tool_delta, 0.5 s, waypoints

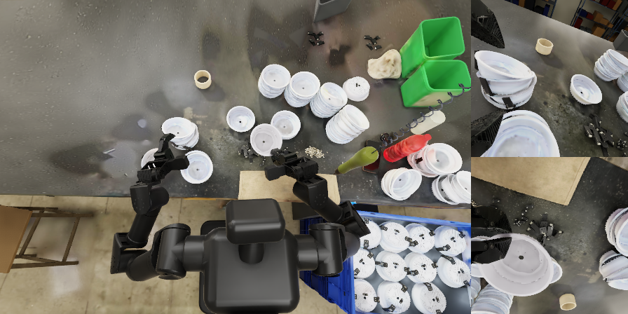R 178 1036 336, -31 82 49, -19 -56 81, 6. L -241 1023 382, 25 65 72, 28 67 -69, 95. Camera 1215, 1 95 30, 100 -1 0

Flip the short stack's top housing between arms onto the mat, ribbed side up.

R500500500500500500494 L632561502500515566500
